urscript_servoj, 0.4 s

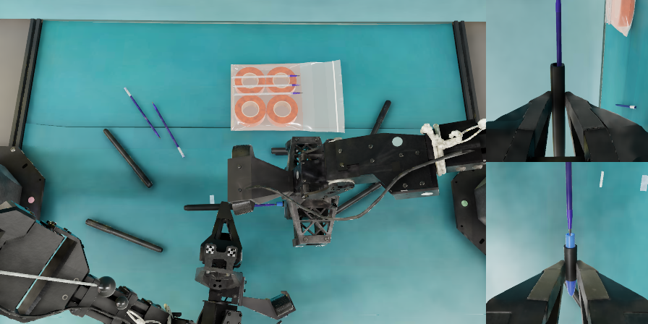R joints 3 5 18 1 57 -1, -17 -71 112, 0 15 -99, 100 5 1, 6. L joints -30 46 -2 74 106 -45, -30 33 103, 99 -12 1, 1 3 -100, 8. Camera -167 7 801, 30 0 -95, 1 -100 0
servoj([0.0513, 0.0939, 0.3209, 0.0116, 1.0003, -0.0239]) # right
rq_move(228) # right
servoj([-0.5158, 0.8035, -0.0275, 1.2913, 1.8508, -0.7868]) # left
rq_move(220) # left

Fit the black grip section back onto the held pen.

servoj([0.0507, 0.1286, 0.2741, 0.0114, 1.0128, -0.0254]) # right
rq_move(255) # right
rq_move(255) # left
